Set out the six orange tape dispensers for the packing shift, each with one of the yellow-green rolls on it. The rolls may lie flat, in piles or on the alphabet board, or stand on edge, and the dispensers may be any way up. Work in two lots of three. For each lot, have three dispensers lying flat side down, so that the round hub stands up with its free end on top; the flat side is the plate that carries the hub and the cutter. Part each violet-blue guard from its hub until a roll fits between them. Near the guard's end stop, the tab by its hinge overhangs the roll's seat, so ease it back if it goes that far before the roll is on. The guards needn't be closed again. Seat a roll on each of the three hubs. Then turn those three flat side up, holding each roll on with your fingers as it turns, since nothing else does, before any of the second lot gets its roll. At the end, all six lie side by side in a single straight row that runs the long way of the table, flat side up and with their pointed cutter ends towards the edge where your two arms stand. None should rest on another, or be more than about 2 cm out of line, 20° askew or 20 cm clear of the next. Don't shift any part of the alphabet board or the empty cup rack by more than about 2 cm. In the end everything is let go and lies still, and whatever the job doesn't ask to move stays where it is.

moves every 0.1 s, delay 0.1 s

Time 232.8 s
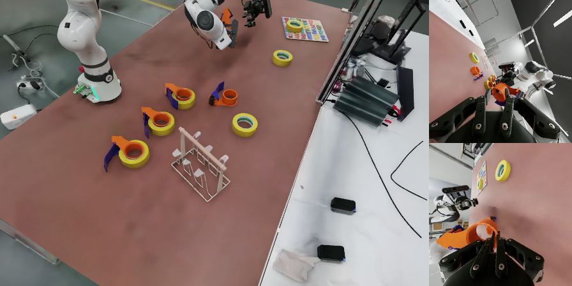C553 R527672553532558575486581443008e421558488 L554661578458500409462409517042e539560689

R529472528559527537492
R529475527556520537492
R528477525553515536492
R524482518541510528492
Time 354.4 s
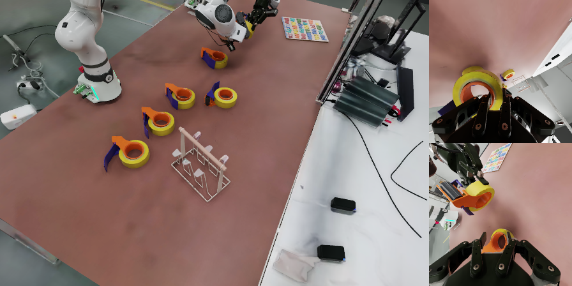C553 R533680552522570568540557428057e430564485 L561670574461551423570462440028e531555690

R495473484541519509505 L483459457481484551490
R496472485542517510505 L487460458483488549490
R498472486544515511507 L495466466486491538490
R500474488544513512500 L501471473489493528490
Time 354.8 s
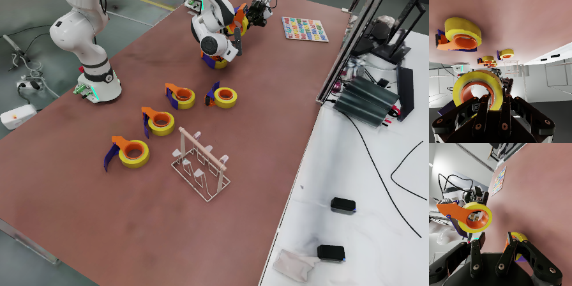C553 R533673545534540585517586452062e429564475 L552661563455516412588494454028e539560689

R502480493540509510500 L507476482492494517490
R504484498536506509500 L509479489494494510490
R509488512526503507500 L510480493495495506490
R513489524518501505500 L509480495496495504490
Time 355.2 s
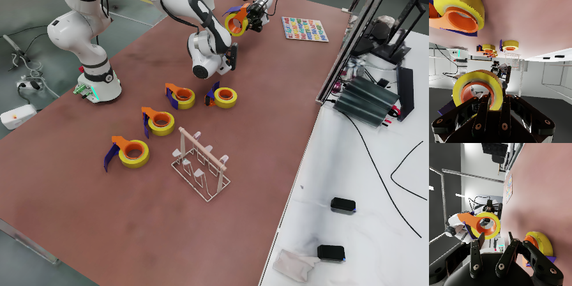C553 R532668541541510590503599488064e432568466 L551660559455505411589507455028e544565687

R516489528511500502500 L509481496496495504490
R517488528507499501500 L508482496496495504490
R514490520504499500500 L508482496496495503490
R511493512 L508483496496495503490
